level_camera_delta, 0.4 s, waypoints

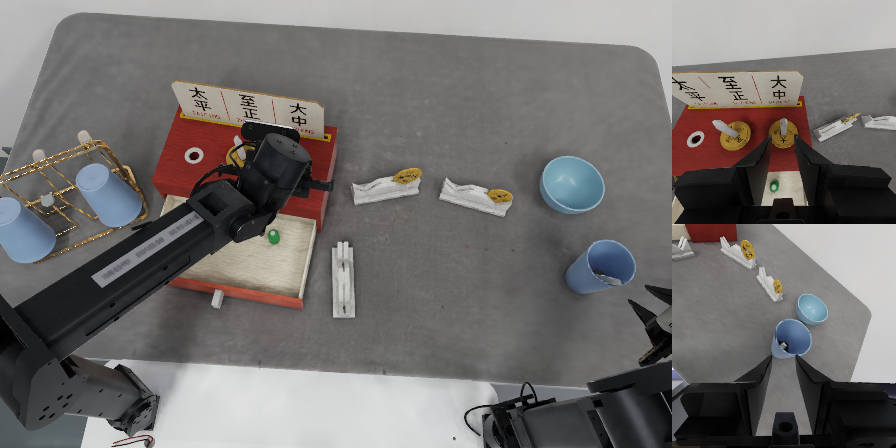R 497 719 177, -26 68 69, 76 -30 58, 32. L -64 683 390, 13 67 73, 99 -1 -17, 28. Camera 876, 2 92 38, 100 -2 0

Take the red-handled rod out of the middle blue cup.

R497500501498515507493 L500500500500500500501
